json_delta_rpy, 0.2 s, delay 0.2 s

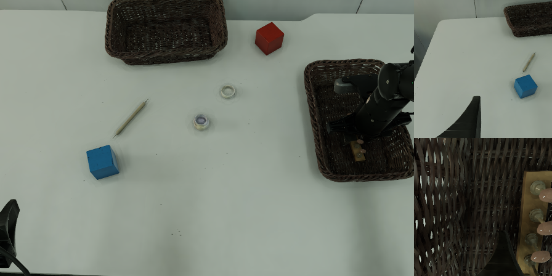R 360 -295 32, 3 1 -100, 14 -99 0, 46. L 118 322 304, 85 6 -53, 4 -100 -5, 100. Camera 0 6 751, 45 3 -90, 2 -100 -3

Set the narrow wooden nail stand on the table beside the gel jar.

{"right": {"position": {"x": 1.1, "y": -0.9, "z": 5.9}, "rotation": {"roll": -0.1, "pitch": 0.2, "yaw": 0.0}}}
